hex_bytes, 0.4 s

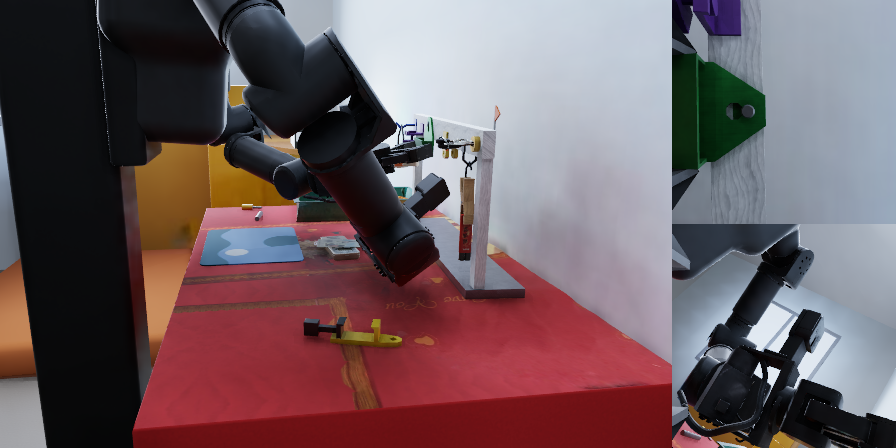R 14 177 1022, -45 -37 81, 40 73 55, 93. L 185 127 1166, 97 -23 8, 8 0 -100, 76. Camera 334, 0 24 97, 100 0 0

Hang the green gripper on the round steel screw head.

8008008008008008001EE80E7EF8078058137FD2AD
